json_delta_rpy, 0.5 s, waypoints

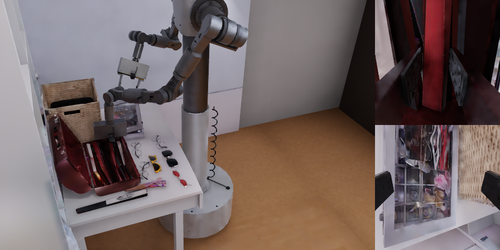R 352 -202 206, 40 35 -85, 91 -5 41, 94. L 498 110 38, 7 1 -100, 100 6 7, 27. Base. Camera 553 1779 1303, -23 -79 -56, -96 27 0

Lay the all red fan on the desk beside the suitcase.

{"right": {"position": {"x": 0.0, "y": 0.0, "z": 0.1}}, "left": {"position": {"x": -4.5, "y": 2.0, "z": 31.8}, "rotation": {"roll": 0.1, "pitch": 0.4, "yaw": 0.1}, "grip": 0.15}}
